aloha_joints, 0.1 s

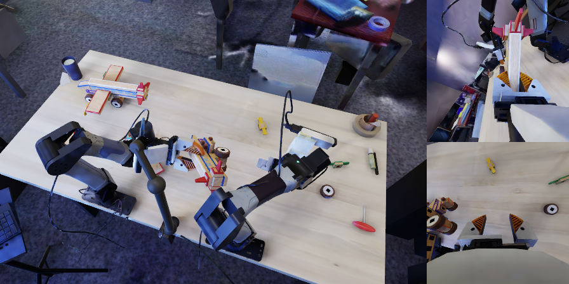R joints -37 67 56 -62 -31 -34, 243 -315 153, 51 25 -82, 9 -97 -24, 77. L joints -34 78 18 59 54 54, 182 -57 197, 3 -100 -1, -60 -1 -80, 31. Camera -246 -248 1037, 51 17 -85, 32 -95 0
[-0.588, 1.355, 0.308, 1.030, 0.939, 0.935, 0.33, -0.654, 1.168, 0.972, -1.081, -0.549, -0.595, 0.80]

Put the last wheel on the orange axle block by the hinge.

[-0.588, 1.355, 0.308, 1.030, 0.939, 0.933, 0.00, -0.659, 1.177, 0.873, -0.915, -0.341, -0.420, 0.81]
